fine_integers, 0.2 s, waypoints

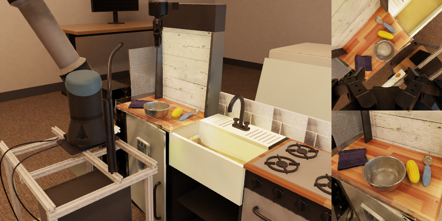R 325 -3 303, -2 0 -100, -68 -73 2, 85. Camera -440 -933 472, 61 71 -35, 76 -65 0
32505,-251,30293,29127,-11494,-287,8493

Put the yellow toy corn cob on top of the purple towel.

35266,-1273,26750,27166,-15955,-445,8493
